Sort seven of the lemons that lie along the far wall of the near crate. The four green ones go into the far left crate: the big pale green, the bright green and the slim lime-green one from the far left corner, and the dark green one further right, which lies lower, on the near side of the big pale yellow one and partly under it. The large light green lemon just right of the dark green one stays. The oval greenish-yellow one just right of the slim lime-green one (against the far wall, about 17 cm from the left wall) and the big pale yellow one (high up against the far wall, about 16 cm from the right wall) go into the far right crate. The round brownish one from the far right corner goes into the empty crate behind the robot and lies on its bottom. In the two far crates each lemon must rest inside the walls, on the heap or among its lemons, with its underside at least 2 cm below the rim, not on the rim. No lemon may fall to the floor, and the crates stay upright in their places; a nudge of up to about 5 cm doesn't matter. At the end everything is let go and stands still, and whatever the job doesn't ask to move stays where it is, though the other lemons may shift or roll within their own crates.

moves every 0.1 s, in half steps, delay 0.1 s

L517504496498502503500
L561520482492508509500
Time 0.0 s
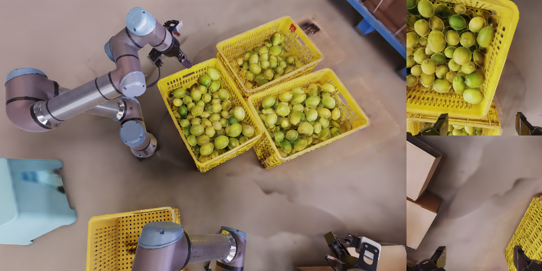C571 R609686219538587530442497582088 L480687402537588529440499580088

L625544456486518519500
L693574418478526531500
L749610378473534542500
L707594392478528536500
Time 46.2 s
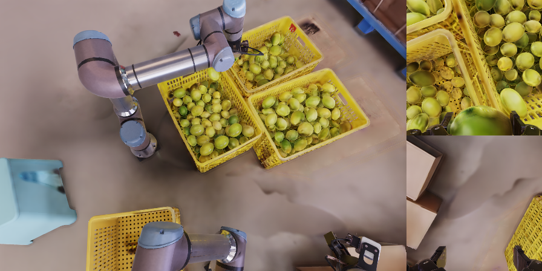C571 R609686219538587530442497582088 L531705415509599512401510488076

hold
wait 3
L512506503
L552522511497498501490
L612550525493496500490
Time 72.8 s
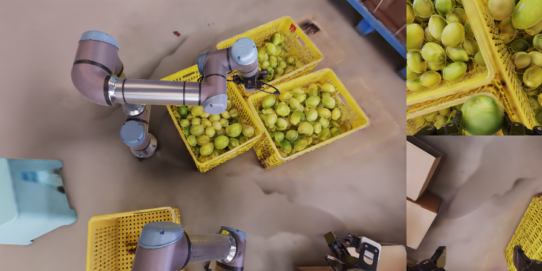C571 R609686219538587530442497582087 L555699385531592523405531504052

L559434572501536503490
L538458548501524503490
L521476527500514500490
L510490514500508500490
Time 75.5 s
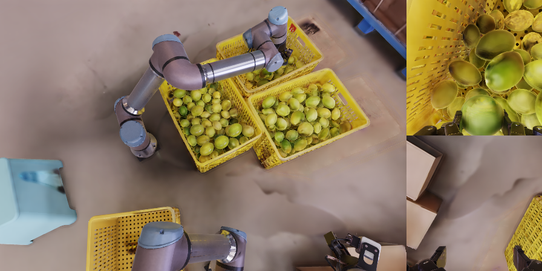C571 R609686219538587530442497582087 L602737441534594505419526552052

L503508507
L501504503
hold
hold
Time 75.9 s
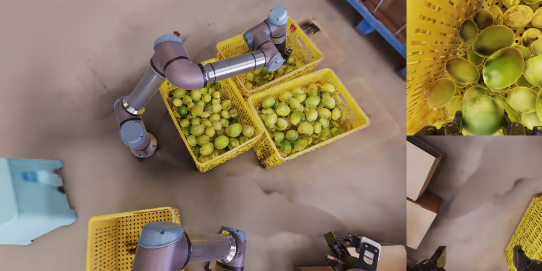C571 R609686219538587530442497582087 L602739442534594505419526553052

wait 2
L503510499
L504522500
L504530500500502500490
L504536500
L503534499
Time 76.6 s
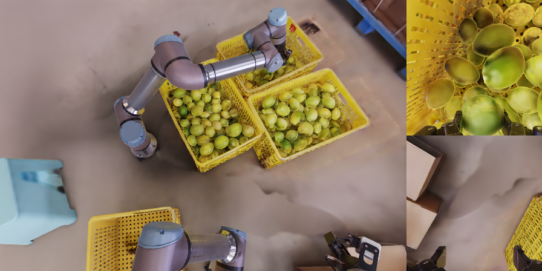C571 R609686219538587530442497582087 L603741442534594505419527553052

L502532501
L500524500500500500518
L500518500500500500518
L500510500500500500518
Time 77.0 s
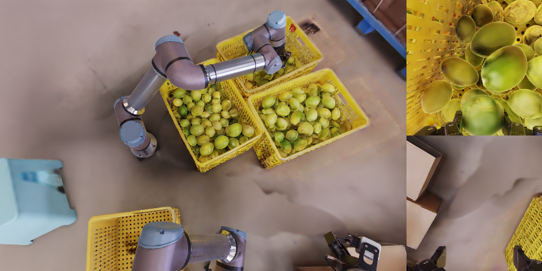C571 R609686219538587530442497582087 L603744442534594505420527554052

L498504499500500500518
L494484498500500500518
L489464498
L479434484500506500500
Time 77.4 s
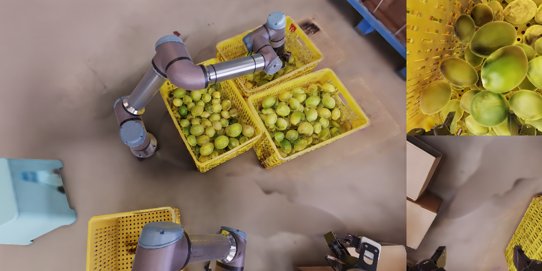C571 R609686219538587530442497582087 L603744442534594505420527553070

L470404472500510500500
L457388440503526499500
L444380408503540499500
L435378381504552500500
